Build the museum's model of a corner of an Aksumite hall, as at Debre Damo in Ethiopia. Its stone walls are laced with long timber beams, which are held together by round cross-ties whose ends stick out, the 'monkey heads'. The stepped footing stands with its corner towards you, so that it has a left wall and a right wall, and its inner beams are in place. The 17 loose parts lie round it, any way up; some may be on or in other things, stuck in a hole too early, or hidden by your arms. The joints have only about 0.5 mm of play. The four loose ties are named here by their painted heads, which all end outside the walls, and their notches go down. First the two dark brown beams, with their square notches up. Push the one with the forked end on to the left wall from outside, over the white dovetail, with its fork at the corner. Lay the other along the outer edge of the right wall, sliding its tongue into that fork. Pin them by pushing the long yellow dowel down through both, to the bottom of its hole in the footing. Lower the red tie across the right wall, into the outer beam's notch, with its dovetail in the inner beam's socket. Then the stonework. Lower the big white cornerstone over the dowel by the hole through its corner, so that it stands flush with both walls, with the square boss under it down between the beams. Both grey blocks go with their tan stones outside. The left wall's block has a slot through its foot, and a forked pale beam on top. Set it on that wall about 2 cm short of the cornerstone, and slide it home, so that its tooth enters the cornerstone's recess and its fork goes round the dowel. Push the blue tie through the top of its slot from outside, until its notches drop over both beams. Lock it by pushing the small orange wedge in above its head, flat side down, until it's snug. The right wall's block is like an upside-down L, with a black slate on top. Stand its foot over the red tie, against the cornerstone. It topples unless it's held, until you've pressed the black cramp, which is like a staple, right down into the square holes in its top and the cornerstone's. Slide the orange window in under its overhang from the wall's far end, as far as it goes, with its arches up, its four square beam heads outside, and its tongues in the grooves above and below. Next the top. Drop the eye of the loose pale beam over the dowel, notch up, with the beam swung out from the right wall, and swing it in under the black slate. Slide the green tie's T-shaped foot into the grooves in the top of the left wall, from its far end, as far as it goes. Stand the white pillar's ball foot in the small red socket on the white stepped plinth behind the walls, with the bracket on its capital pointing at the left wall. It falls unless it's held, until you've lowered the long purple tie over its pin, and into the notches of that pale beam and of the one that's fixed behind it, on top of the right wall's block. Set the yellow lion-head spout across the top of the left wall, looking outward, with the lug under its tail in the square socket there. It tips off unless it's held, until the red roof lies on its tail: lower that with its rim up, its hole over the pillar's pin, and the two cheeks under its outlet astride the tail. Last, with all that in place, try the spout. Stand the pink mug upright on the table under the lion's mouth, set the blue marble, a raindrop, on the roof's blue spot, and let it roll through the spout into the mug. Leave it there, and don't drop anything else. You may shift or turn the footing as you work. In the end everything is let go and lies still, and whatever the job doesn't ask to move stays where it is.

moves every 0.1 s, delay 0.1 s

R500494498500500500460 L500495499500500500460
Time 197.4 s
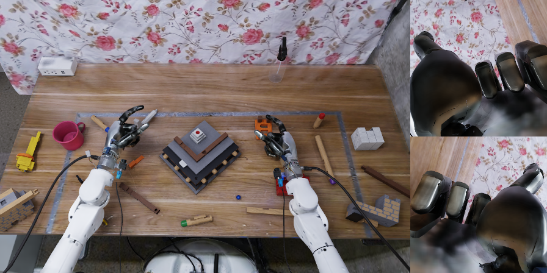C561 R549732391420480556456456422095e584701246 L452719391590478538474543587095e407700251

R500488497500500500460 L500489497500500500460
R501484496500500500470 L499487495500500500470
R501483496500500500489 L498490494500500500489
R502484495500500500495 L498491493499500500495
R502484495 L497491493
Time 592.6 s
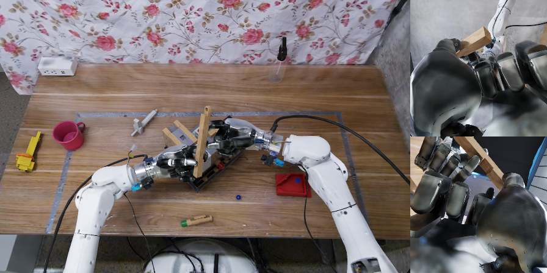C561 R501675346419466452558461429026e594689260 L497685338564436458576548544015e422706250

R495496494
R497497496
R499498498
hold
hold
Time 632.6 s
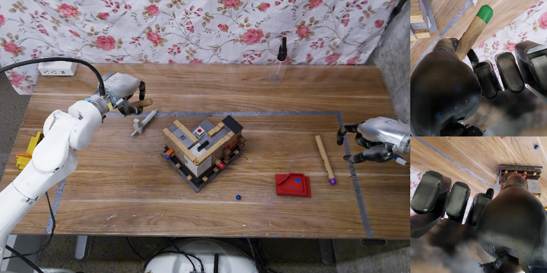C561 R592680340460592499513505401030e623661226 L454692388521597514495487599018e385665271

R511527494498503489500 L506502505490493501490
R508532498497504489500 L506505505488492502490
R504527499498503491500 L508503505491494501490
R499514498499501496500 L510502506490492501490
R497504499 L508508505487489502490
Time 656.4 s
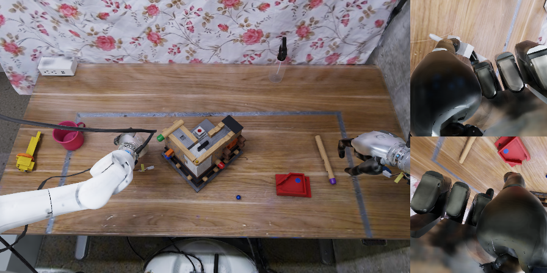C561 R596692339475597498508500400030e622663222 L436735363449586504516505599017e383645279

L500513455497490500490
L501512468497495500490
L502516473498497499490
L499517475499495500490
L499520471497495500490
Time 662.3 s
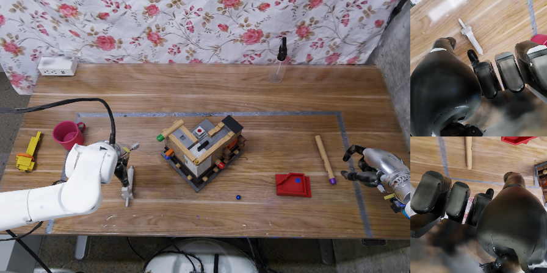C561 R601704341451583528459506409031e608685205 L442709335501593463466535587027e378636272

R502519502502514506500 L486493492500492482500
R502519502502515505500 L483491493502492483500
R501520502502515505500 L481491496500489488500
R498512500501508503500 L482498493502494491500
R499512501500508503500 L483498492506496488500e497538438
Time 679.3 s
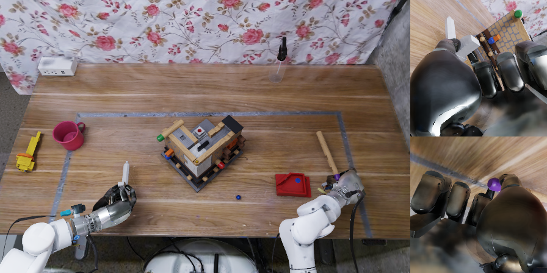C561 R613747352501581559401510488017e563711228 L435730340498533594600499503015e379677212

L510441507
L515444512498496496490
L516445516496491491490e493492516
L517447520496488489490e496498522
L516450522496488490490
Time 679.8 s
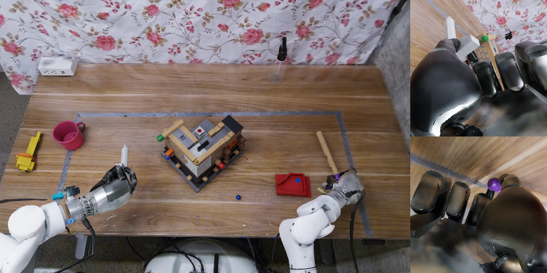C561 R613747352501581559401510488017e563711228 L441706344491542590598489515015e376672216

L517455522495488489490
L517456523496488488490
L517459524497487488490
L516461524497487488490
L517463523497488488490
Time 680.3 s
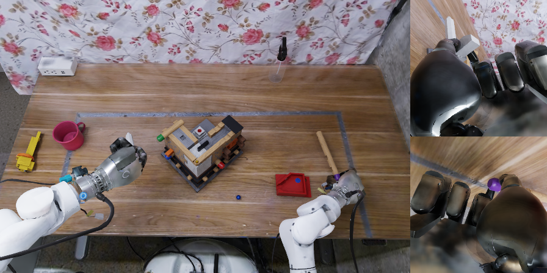C561 R613747352501581559401510488017e563711228 L449692352481558579587473541015e377676230

L517464524496488487490
L517467524496487487490
L516468524496487487490
L518471522496487487490
L518473522496487487490
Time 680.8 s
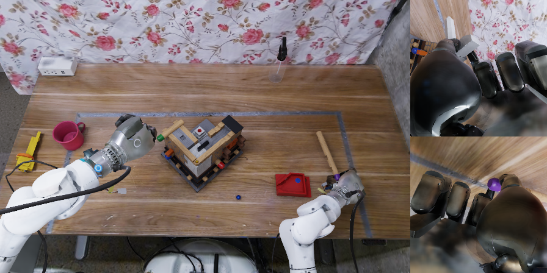C561 R613747352501581559401510488017e563711228 L456683360477573565568464564015e384682247

L520475521496488486490
L520477521496488486490
L520480521495487486490
L522481520495487485490
L523483520495488485490
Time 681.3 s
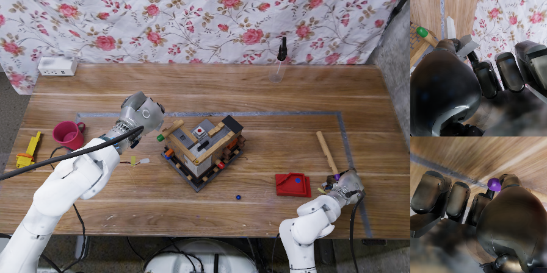C561 R613747352501581559401510488017e563711228 L463678369480585549541461583015e397688261

L523485519495488485490
L522488519495488486490
L523489518494488486490e531499528
L523493518494488486490e529497526
L521493520495488486490
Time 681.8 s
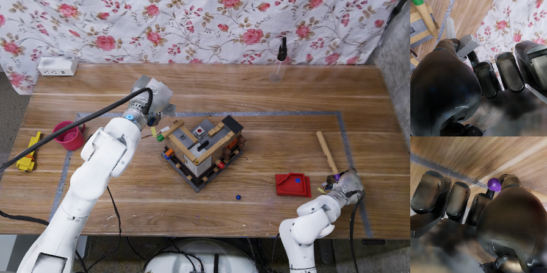C561 R613747352501581559401510488017e563711228 L471678377491594534511467594015e414691273

L521497519494488486490
L522499518494488486490
L523502518494488486490
L523505518493488486490
L523510518493488486490
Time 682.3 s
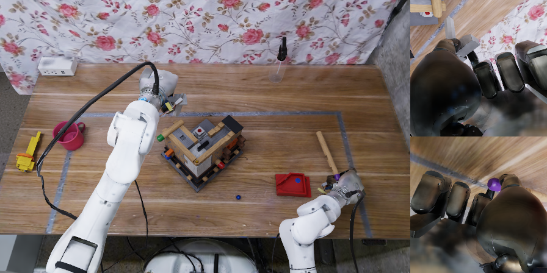C561 R613747352501581559401510488017e563711228 L479683385507598520482481597015e429691279

L523513519494488486490
L522519517495489488490e526495507
L520522516495491489490e523495505
L515517513497493493490
L511519510499497496490
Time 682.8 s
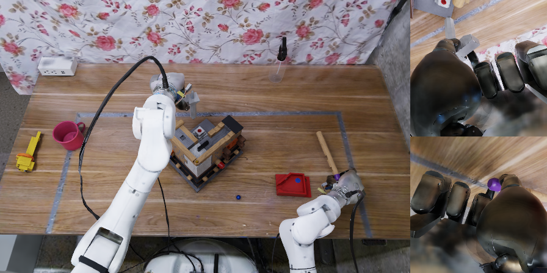C561 R613747352501581559401510488017e563711228 L486695392522597512462497592015e441691281

L510524508
L507533506
L506529502
L504524499
L503520499
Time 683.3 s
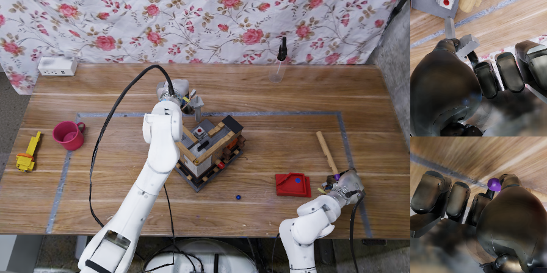C561 R613747352501581559401510488017e563711228 L489706395523596514462496592015e444692278

L502521499
L502518499
L502514499
L503510499
L503506499
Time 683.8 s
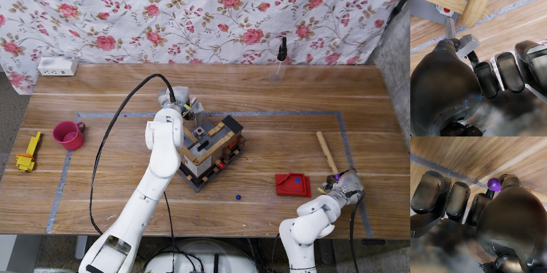C561 R613747352501581559401510488017e563711228 L489714395523596513461497592015e444694276

L503505499
L503506499
L503507499
L503507499
L503505500
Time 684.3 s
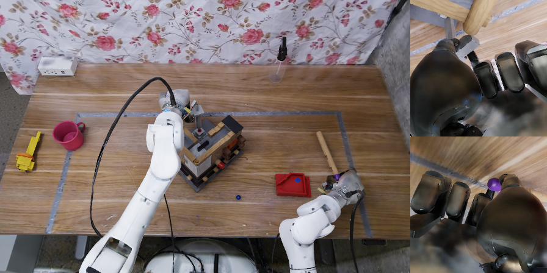C561 R613747352501581559401510488017e563711228 L489717395523596513461497592015e445695275

L503503500
L502501500
L502499500
L502499500
L502499500
L502499500
L502499500
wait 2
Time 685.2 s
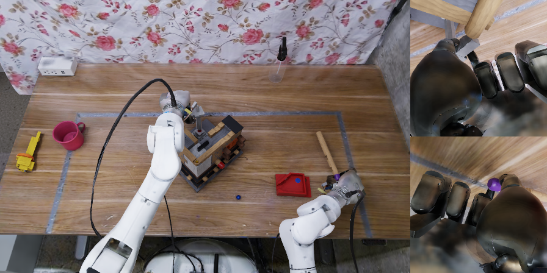C561 R613747352501581559401510488017e563711228 L489718395523596513462497592015e445696274

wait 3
L501501500501499501490
L501503500502499501490
L502504499
L500504498
hold
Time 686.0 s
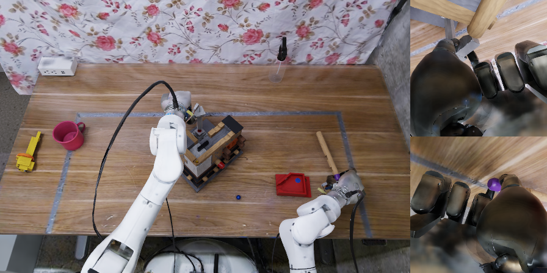C561 R613747352501581559401510488017e563711228 L490718395522596515461495592015e445696273

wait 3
L500502500
L500504500
L500506500
L500507499
L500505499
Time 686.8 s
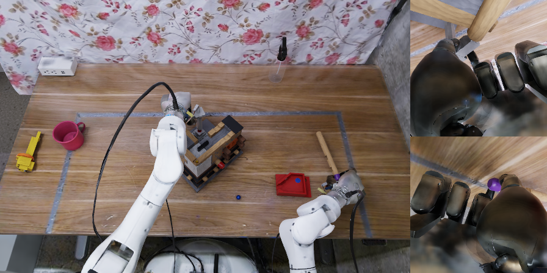C561 R613747352501581559401510488017e563711229 L490720395522596515461494592015e445696273

L500502500
hold
hold
R490480502500499498490
R479461504500499496490
R469450513502496491490
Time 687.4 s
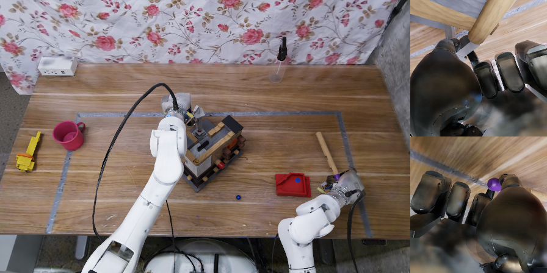C561 R610741352504581558402513488017e563710230 L490720395522596515461495592015e445696273

R464453518503493488490e489500510
R462459521504491487490e480501507
R461463522504491487490
R462466523504491485490
R460468524505491484490e481500506
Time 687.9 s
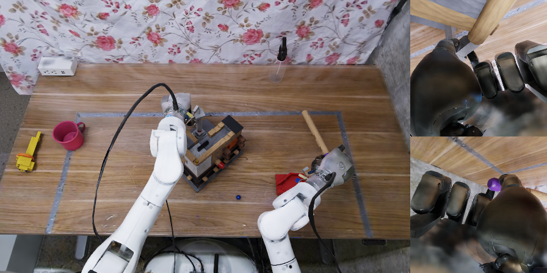C561 R594719362515575565410537478017e559710234 L490720395522596515461495592015e445696273

R457472521506491485490e477501501
R455476518506491486490
R459481512505491487490
R462484508505492489490
R465486505504493490490e490500495
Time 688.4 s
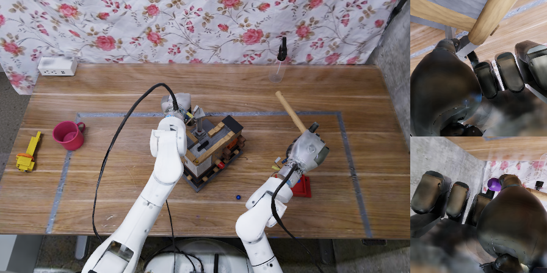C561 R575705371522563575426561471017e553710235 L490720395522596515461495592015e445696273

R464489503504494491490e488500494
R463491500505494492490
R463493499505493491490
R462494497505493491490
R462495496505493491490
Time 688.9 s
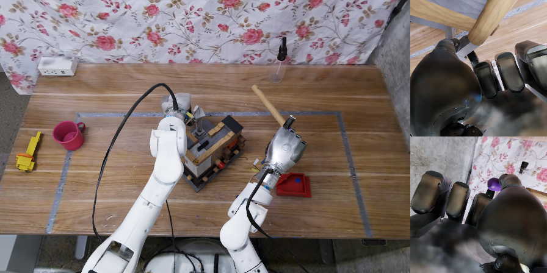C561 R558698371523551583440574470017e550710233 L490720395522596515461495592015e445696273

R462496495505493491490
R461499494505493491490
R461501493506493491490
R462503493506493492490
R462507493506492492490
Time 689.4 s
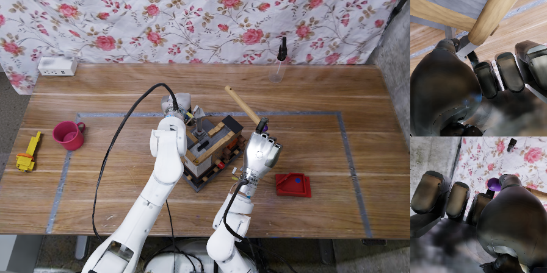C561 R539695369520538590456586474017e549711231 L490720395522596515461495592015e445696273

R464509494506492492490
R469510495505493493490
R482508498502496496490
R487510500501498497490
R487511501501498498490
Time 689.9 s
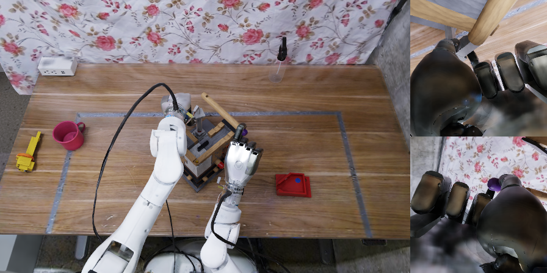C561 R527698367515529595467592477017e548711231 L490720395522596515461495592015e445696273

R487513501501498498490
R490510501
R492509501
R494506501500499500490
R497507500
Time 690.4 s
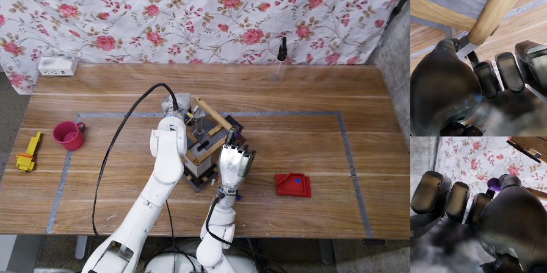C561 R523702368514527595469592478017e545710232 L490720395522596515461495592015e445696273

R499508500
R500509501
R500508501
R500507500
R500504500
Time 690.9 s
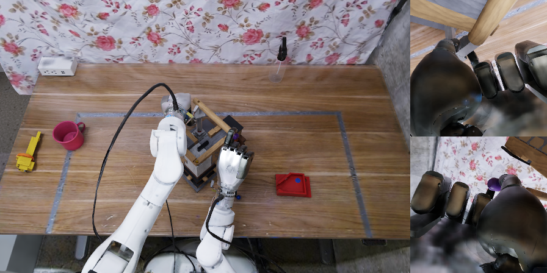C561 R522705368513527595469593478016e545710232 L490720395522596515461495592015e445696273

R500503500
R500502500
R500502500
R500502500
R500502500
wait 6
R499502500
R498503500498501501490
R499502500
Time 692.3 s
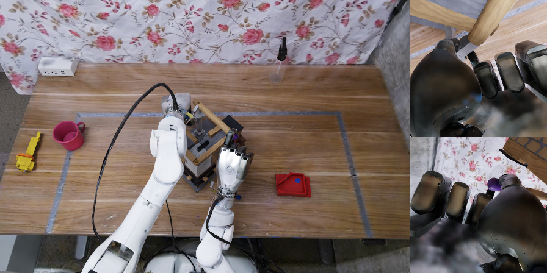C561 R522707368514529595468592477016e544710232 L490720395522596515461495592015e445696273

hold
hold
hold
R500498500
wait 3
R500501500
R500503500
R500505500
R500506500
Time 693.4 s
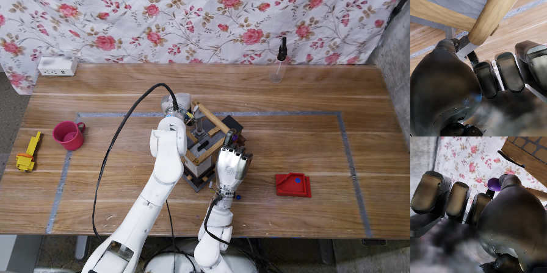C561 R522707368514529595468592477016e543710232 L490720395522596515461495592015e445696273

R500506501
R500506501
R501506501
R501506501
R500505501
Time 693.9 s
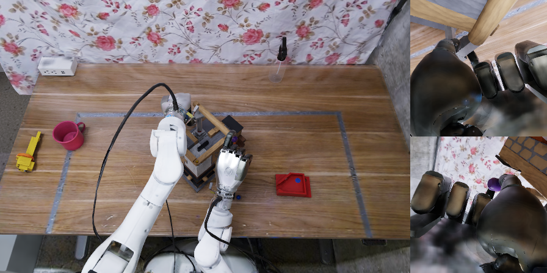C561 R522709368514529595468592477016e543710232 L490720395522596515461495592015e445696273

R500503501
hold
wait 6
L500500500500500500514
L500500500500500500512
L500500500500500500509
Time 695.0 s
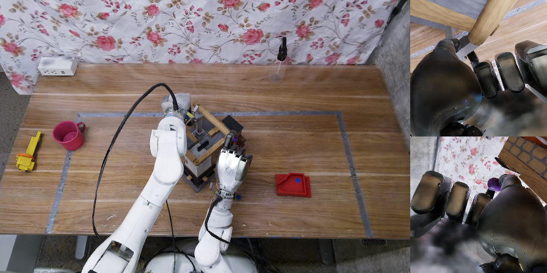C561 R522710368514529595468592476016e542710233 L490721395523596515461495592020e445696273

hold
hold
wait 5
R500502499
R500504499
R501506499
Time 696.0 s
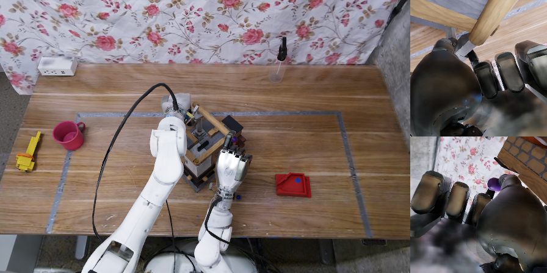C561 R522710368514529595468592477016e542710233 L490720395522596515461495592020e445696273

R501507499
R500506499500501499490
R500506500
R501506500
R502507500
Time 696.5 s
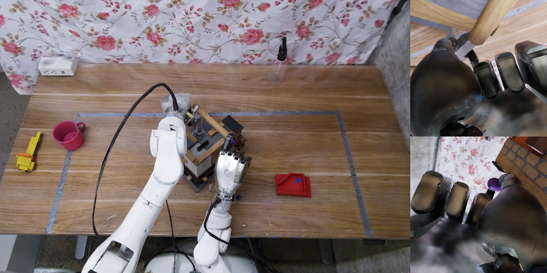C561 R522712367515529595468592477016e541709233 L490720395522596515461495592020e445696273

R501505500
R500503500
R500502500
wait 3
R500503500
R500504500
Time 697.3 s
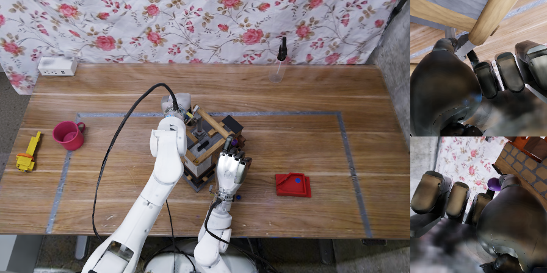C561 R522713367515528595469592477016e541709233 L490720395522596515461495592020e445696273

R500505500499501501490
R500506500
R500506500
R501507500
R500507500
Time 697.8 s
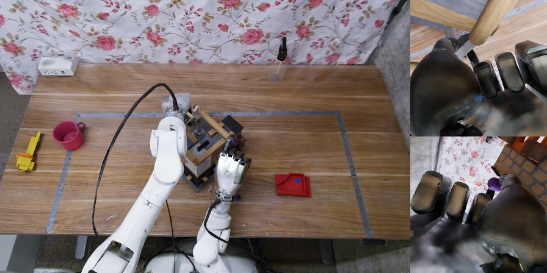C561 R522714367516528595468592478016e540709234 L490720395522596515461495592020e445696273

R500508500
R500507500
R500506500
R500505500
R500505500
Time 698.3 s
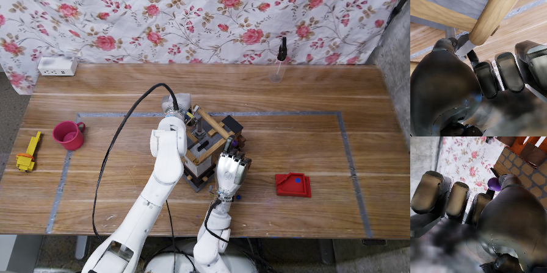C561 R522715367516528595468592478016e539709234 L490720395522596515461495592020e445696273

R499505500
R500504500
R500503500
R499502500
R499502500
R499502499
R500502499
R499502500
R499502500
R499502499
R499502499
R499502500
hold
R499499500
R499497500
R499494499
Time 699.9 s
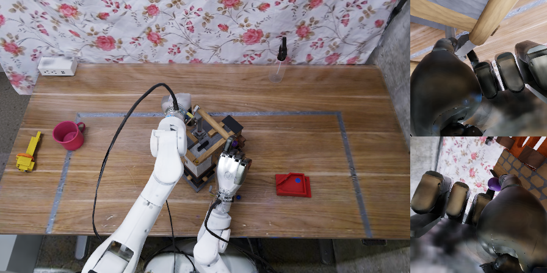C561 R522716368516529594467592477016e539709234 L490720395522596515461495592020e445696273

R499492499
R499493499
R498493499
R498494499
R498494500
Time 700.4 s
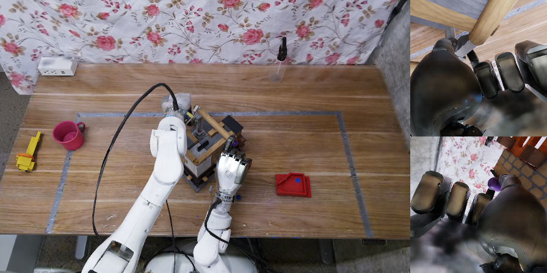C561 R522715367516530594467591476016e540709233 L490720395522596515461495592020e445696273

R499494500
R499494500
R499494500
R499495500
R499496500
R500496500
R500497500
R500498500
hold
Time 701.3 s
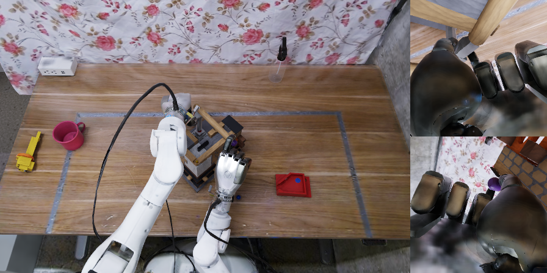C561 R522714367516530594468592476016e541709233 L490720395522596515461495592020e445696273

hold
R501499500497500498490
R501498500494500497490
R500499499496500498490
hold
hold
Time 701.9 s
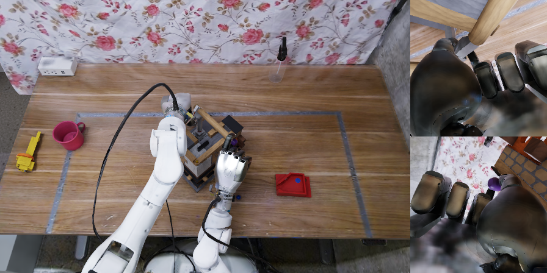C561 R522714367516534593470591472016e542710232 L490720395522596515461495592020e445696273

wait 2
R501503500
R501504500
R501506500
R501507500
R501506500
R501506500
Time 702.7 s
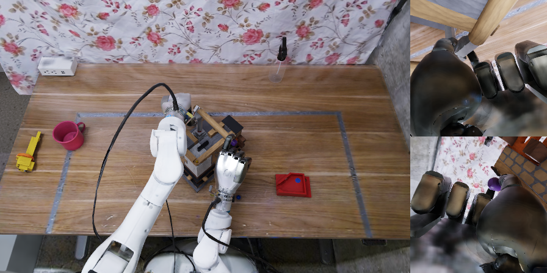C561 R522714367516533593470592473016e542710232 L490720395522596515461495592020e445696273

R500506500
R500505500
R501505500
R501505501
R501505500
R500505500
R500503500
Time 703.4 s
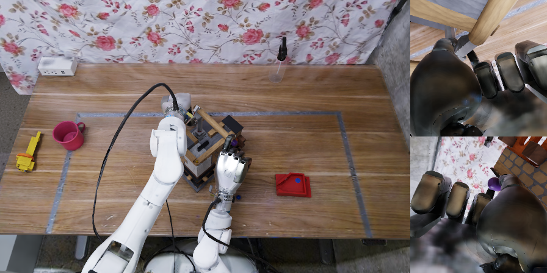C561 R522715367517533593470591472016e542710232 L490720395522596515461495592021e445696273

hold
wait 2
R500501500500500500517
R500500500500500500517
R500500500500500500513
R501495500
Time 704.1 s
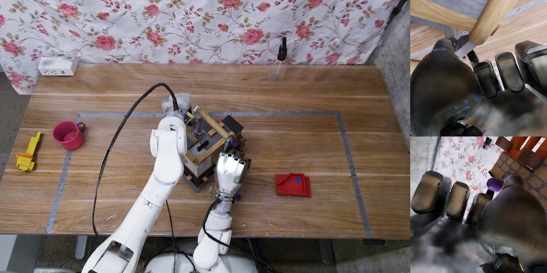C561 R522716367516535592470591471026e542710232 L490720395522596515461495592021e445696273

R500493498
R500491495
R499488491
R499486488
R498483485
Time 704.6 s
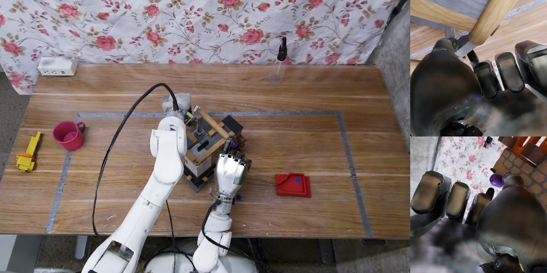C561 R522713364516535592470591471026e543710230 L490720395522596515461495592021e445696273

R498483483
R499488489
R500494496
R501496500
R501496500
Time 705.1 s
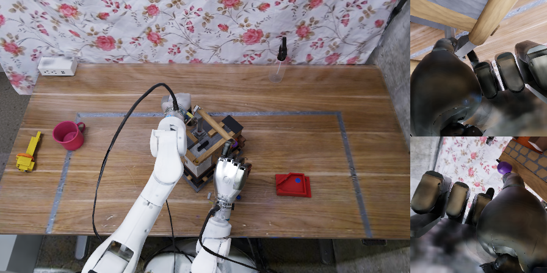C561 R521710360516535592470591471026e545710226 L490720395522596515461495592021e445696273

R501496500
R501496500
R500496500
R500497500
hold
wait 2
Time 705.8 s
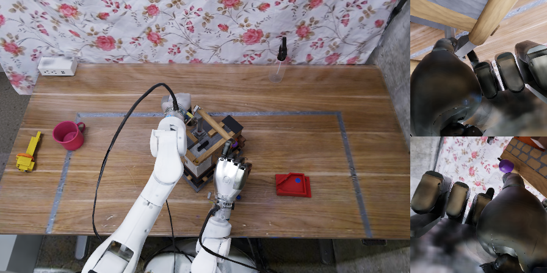C561 R521709360516534593470591472026e545710226 L490720395522596515461495592021e446696273

L501500498500498500500
L501500497500495500500
L504501496500495500500
L506503495499496500500
L506503495499496500500
